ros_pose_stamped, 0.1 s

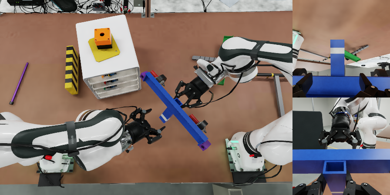R 141 -107 314, -58 77 -26, 80 60 2, 39. L 82 -25 309, 50 -70 -51, 81 59 0, 89. Camera -98 20 1039, 36 0 -93, -1 -100 -1
right_pose: {position: {x: 0.1410, y: -0.1070, z: 0.3142}, orientation: {x: -0.348, y: -0.713, z: -0.276, w: 0.542}}
right_gripper: {position: 0.0390}
left_pose: {position: {x: 0.0821, y: -0.0249, z: 0.3089}, orientation: {x: 0.394, y: 0.774, z: -0.227, w: 0.441}}
left_gripper: {position: 0.0892}

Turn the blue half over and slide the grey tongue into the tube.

right_pose: {position: {x: 0.1390, y: -0.1069, z: 0.3071}, orientation: {x: -0.352, y: -0.712, z: -0.271, w: 0.544}}
right_gripper: {position: 0.0004}
left_pose: {position: {x: 0.0879, y: -0.0336, z: 0.3126}, orientation: {x: 0.390, y: 0.772, z: -0.229, w: 0.447}}
left_gripper: {position: 0.0894}
